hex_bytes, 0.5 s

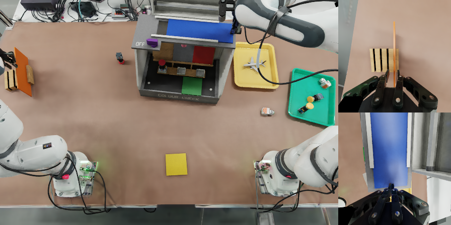R 279 663 632, 6 99 15, 10 -15 98, 1. L -899 899 617, -1 100 1, 94 0 33, 26. Camera 1042, -1 94 35, 100 1 0

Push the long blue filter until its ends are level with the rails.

8EA8047FE8027FF805FE2800800800800800800B1C
